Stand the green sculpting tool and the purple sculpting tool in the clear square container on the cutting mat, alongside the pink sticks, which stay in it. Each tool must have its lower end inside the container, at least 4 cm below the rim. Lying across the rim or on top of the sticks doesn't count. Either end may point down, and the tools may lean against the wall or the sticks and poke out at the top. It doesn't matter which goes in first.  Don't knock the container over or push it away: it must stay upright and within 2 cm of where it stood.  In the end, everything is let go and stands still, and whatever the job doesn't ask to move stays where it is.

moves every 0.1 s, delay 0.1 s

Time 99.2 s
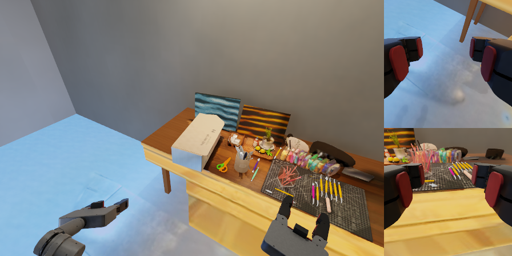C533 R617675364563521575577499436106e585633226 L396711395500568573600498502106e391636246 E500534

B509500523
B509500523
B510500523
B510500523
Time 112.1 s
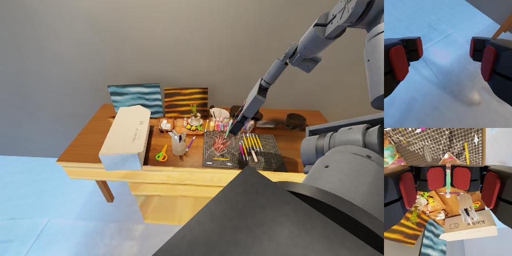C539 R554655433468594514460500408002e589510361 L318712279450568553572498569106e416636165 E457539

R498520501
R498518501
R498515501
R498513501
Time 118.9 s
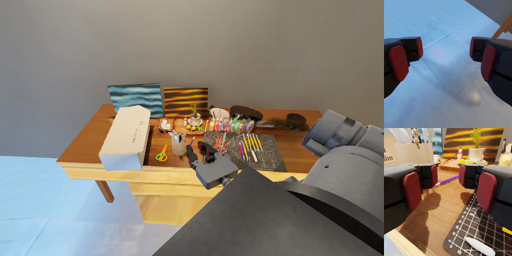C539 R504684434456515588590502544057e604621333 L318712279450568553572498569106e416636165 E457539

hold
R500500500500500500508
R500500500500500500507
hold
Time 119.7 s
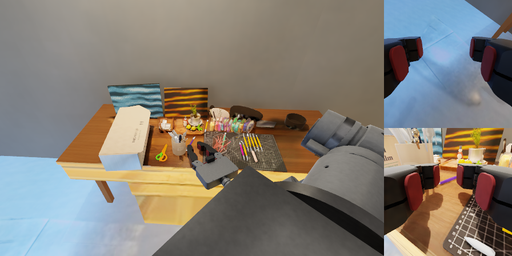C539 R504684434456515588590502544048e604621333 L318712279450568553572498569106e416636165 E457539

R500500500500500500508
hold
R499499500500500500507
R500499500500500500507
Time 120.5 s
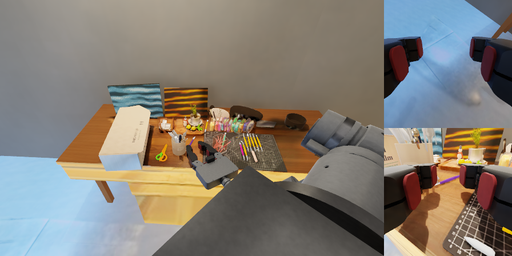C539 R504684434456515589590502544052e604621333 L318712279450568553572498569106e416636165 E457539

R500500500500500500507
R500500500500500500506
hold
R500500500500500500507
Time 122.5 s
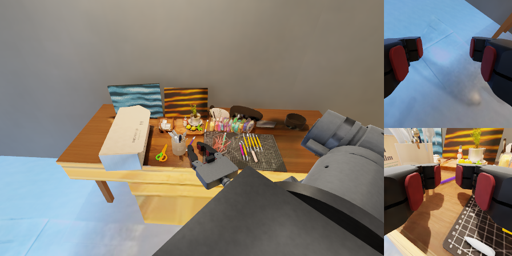C539 R504684434456515589590502544050e604621333 L318712279450568553572498569106e416636165 E457539

hold
hold
R500500500500500500513
hold
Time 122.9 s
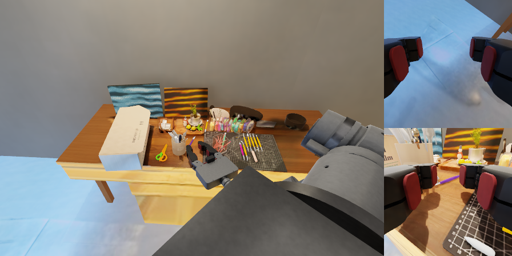C539 R504684434456515589590502544054e604621333 L318712279450568553572498569106e416636165 E457539

R500500500500500500505
R500500500500500500512
hold
hold
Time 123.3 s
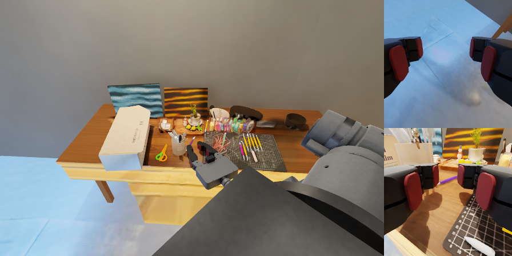C539 R504684434456515589590502544047e604621333 L318712279450568553572498569106e416636165 E457539

R500499500500500500513
hold
hold
R500500500500500500513
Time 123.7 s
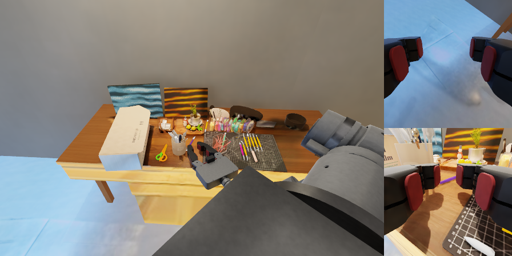C539 R504684434456515589590502544051e604621333 L318712279450568553572498569106e416636165 E457539

hold
hold
R499499500500500500514
hold
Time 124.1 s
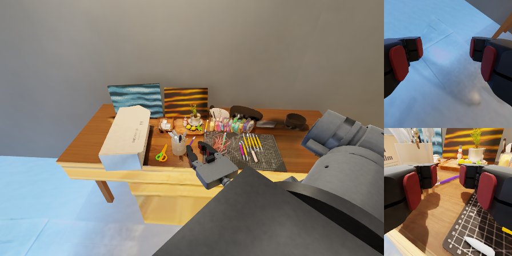C539 R504684434456515589590502544054e604621333 L318712279450568553572498569106e416636165 E457539

hold
R500500500500500500511
hold
R500500500500500500505
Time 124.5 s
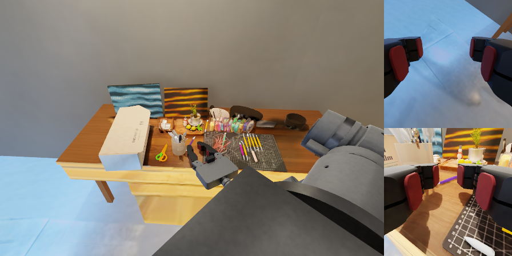C539 R504684434456515589590502544048e604621333 L318712279450568553572498569106e416636165 E457539

R500500500500500500510
hold
hold
R500500500500500500513
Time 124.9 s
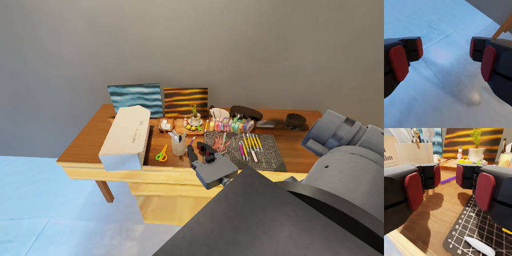C539 R504684434456515589590502544051e604621333 L318712279450568553572498569106e416636165 E457539

hold
R500500500500500500505
R500500501500500500513
R500500502
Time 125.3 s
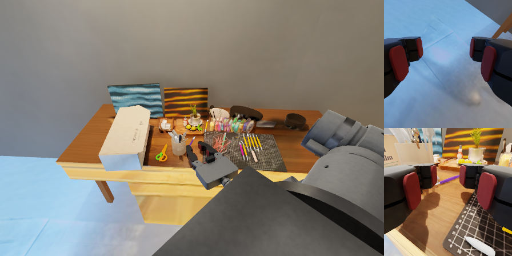C539 R504684434456515589590502544055e604621333 L318712279450568553572498569106e416636165 E457539

R500500503
R500500504500500500514
R500501504
R500501503500500500505
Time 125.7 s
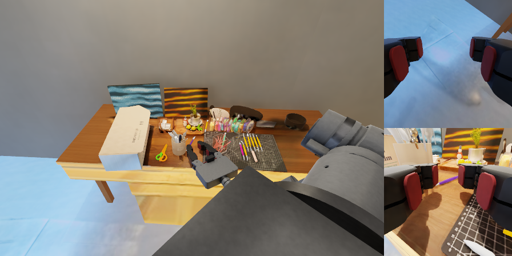C539 R504684435456515589590502544046e604621333 L318712279450568553572498569106e416636165 E457539

R500500503500500500514
R500500503
R500501503
R500501503500500500511
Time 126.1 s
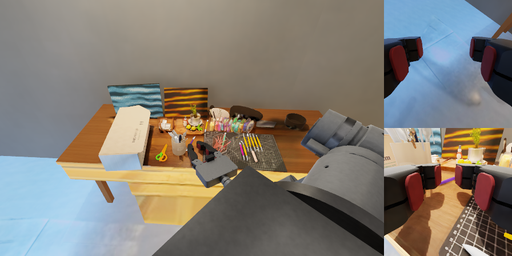C539 R504685436456515589590502544048e603621334 L318712279450568553572498569106e416636165 E457539

R499500503
R499500504
R500501502500500500511
R500500502
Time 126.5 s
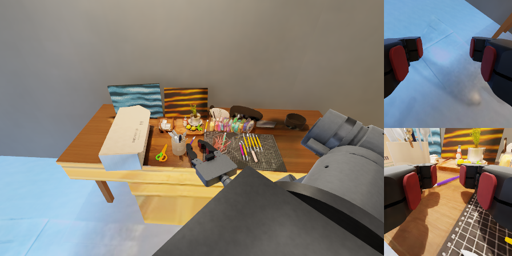C539 R504685437456514589590502544058e603621334 L318712279450568553572498569106e416636165 E457539

R500501503
R500501504500500500511
R500500503
R499500503
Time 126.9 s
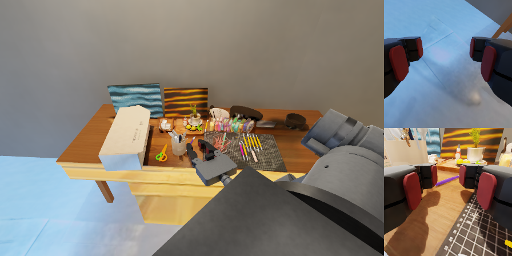C539 R505685439456514589590502544048e602621335 L318712279450568553572498569106e416636165 E457539

R500501503500500500511
R500501503
R499501503
R499501503500500500510
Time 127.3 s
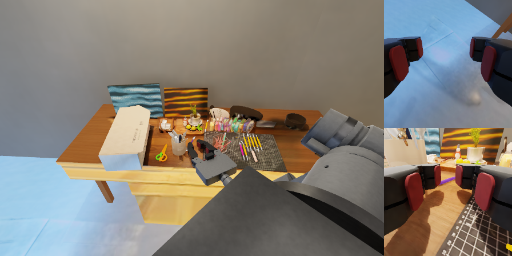C539 R504686440456514589590502544049e602621335 L318712279450568553572498569106e416636165 E457539

R499501503500500500505
R499501503
R499501502500500500509
R500501502500500500507
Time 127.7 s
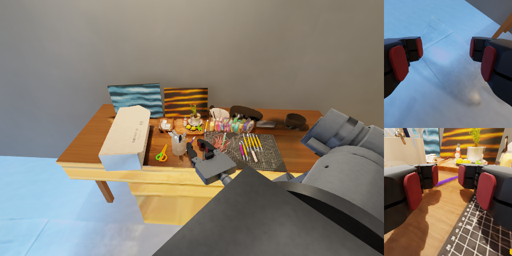C539 R504686441456514589590502544056e601621336 L318712279450568553572498569106e416636165 E457539

R500501503
R499502503500500500507
R499501502500500500507
R499502501
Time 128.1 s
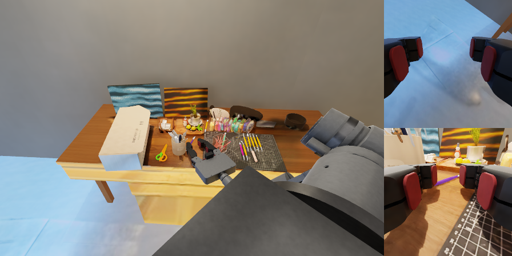C539 R504687442456514589590502544052e600622336 L318712279450568553572498569106e416636165 E457539

R500503501500500500507
R500502501500500500509
R500501501
R500502500500500500505
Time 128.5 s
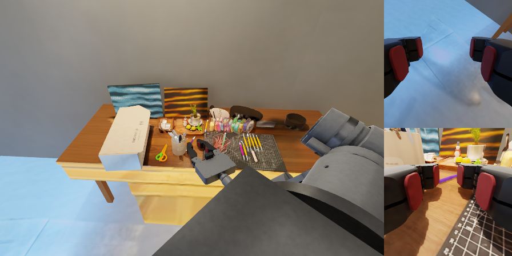C539 R504688443456514589590502544047e599622336 L318712279450568553572498569106e416636165 E457539

R500502500500500500509
R499502500
R499502500
R500502500500500501514
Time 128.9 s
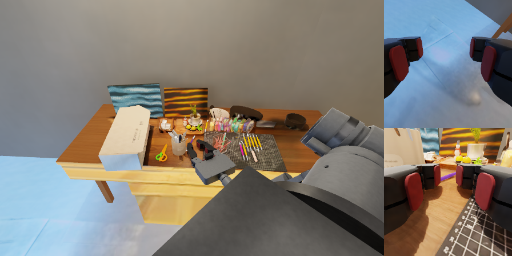C539 R504689443456514589590502544050e598622336 L318712279450568553572498569106e416636165 E457539

R500502500
R500503500
R499502500500500500509
R499502500
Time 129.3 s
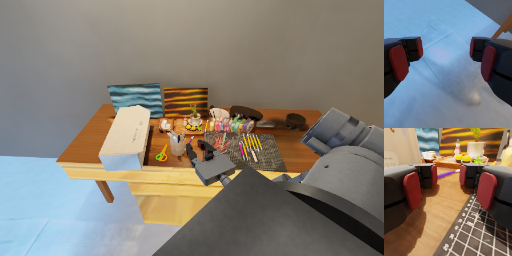C539 R504690443456514589590502544052e597623335 L318712279450568553572498569106e416636165 E457539

R500502500500500500506
R500501500500500500508
R500502500
R500503500499500500509
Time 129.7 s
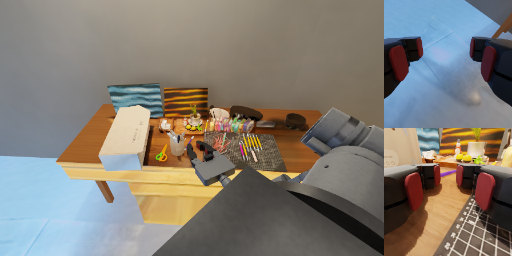C539 R504690442456514589590502544050e597623335 L318712279450568553572498569106e416636165 E457539

R500502500
hold
R500501500500500500506
hold
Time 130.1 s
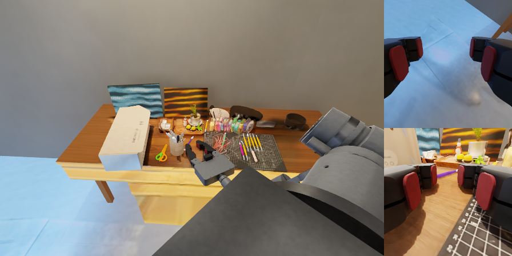C539 R503690443456514589590502544053e597623335 L318712279450568553572498569106e416636165 E457539

hold
hold
hold
hold
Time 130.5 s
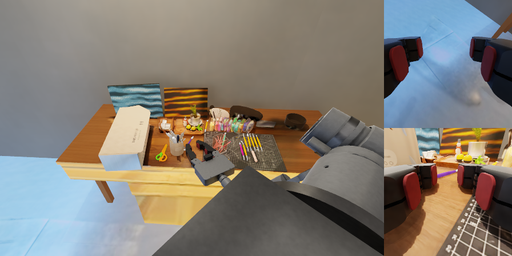C539 R503691443456514589590502544054e596623335 L318712279450568553572498569106e416636165 E457539

hold
hold
hold
hold
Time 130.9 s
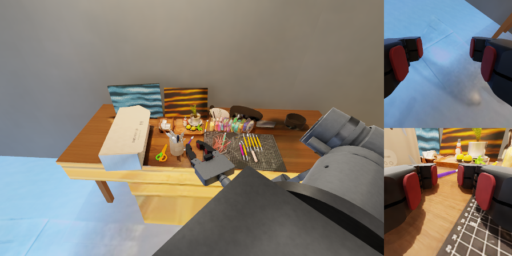C539 R503691443456514589590502544053e596623335 L318712279450568553572498569106e416636165 E457539

hold
hold
hold
hold
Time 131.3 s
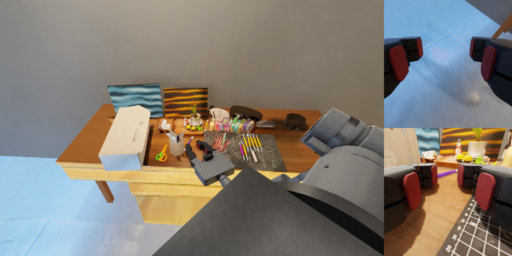C539 R503691443456514589590502544053e596623335 L318712279450568553572498569106e416636165 E457539

hold
hold
hold
hold
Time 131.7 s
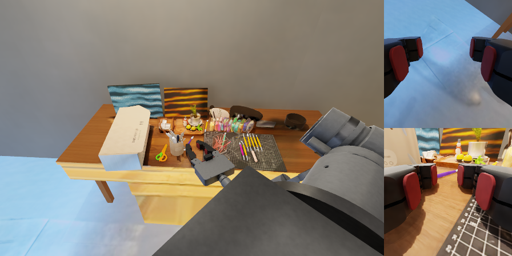C539 R503691443456514589590502544053e596623335 L318712279450568553572498569106e416636165 E457539

hold
hold
hold
hold
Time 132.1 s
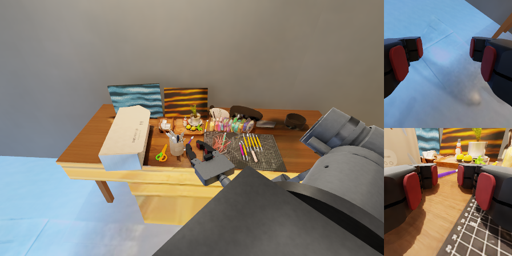C539 R503691443456514589590502544053e596623335 L318712279450568553572498569106e416636165 E457539

hold
hold
hold
hold
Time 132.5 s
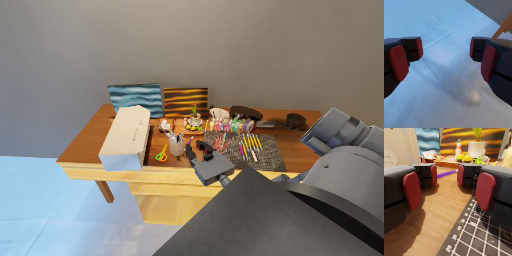C539 R503691443456514589590502544053e596623335 L318712279450568553572498569106e416636165 E457539

hold
hold
hold
hold
hold
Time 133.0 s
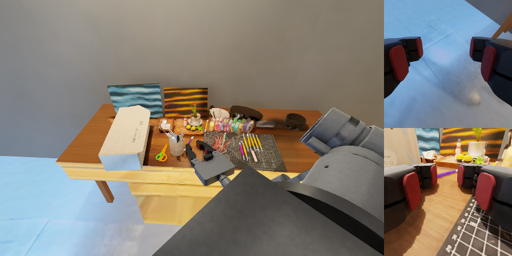C539 R503691443456514589590502544053e596623335 L318712279450568553572498569106e416636165 E457539

hold
hold
hold
hold
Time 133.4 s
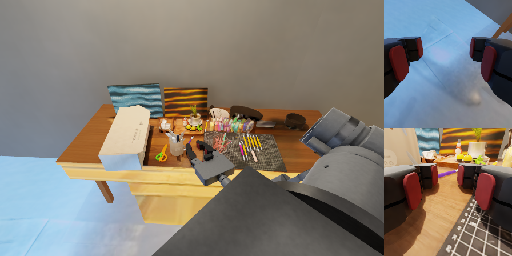C539 R503691443456514589590502544053e596623335 L318712279450568553572498569106e416636165 E457539

hold
hold
hold
hold
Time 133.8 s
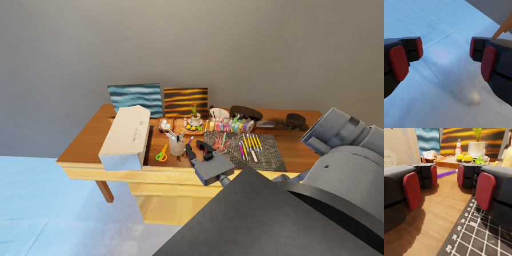C539 R503691443456514589590502544053e596623335 L318712279450568553572498569106e416636165 E457539

hold
hold
hold
hold
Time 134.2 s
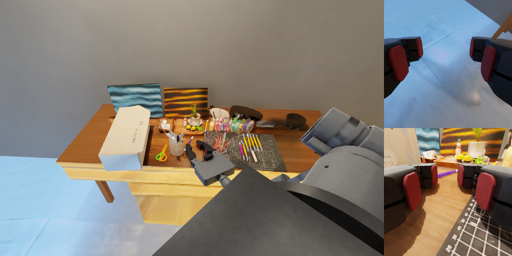C539 R503691443456514589590502544053e596623335 L318712279450568553572498569106e416636165 E457539

hold
hold
hold
hold
